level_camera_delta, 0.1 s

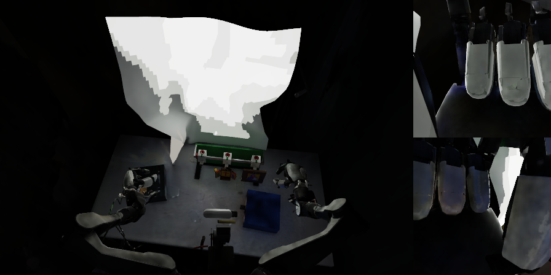R 322 1121 528, -80 45 39, -36 15 -92, 22, tips 44 96 68, 47 48 74, 26 76 7, 41 75 -7, 54 72 -21. L -277 1078 522, 60 0 80, -77 24 58, 33, tips 46 -99 68, 45 -40 71, 25 -71 7, 30 -78 -17, 50 -69 -22. Camera 1288, -1 83 56, 100 2 0

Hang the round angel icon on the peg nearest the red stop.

R500500500500500500507t500499500i500501500r500500500l500500500 L505501468500499485497t500500500i500501500r500500500l500500500
